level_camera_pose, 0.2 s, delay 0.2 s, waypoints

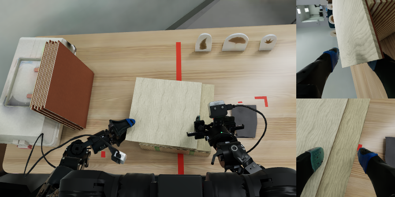R 106 809 258, -16 67 72, 99 8 14, 49. L -142 836 248, 82 25 51, -21 97 -13, 43. Camera 928, -10 92 38, 99 11 0
R526702314484567572599508514049 L465709312582525551479597487043

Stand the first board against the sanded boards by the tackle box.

R539701313489567573599504511065 L464709313582525551478597487043
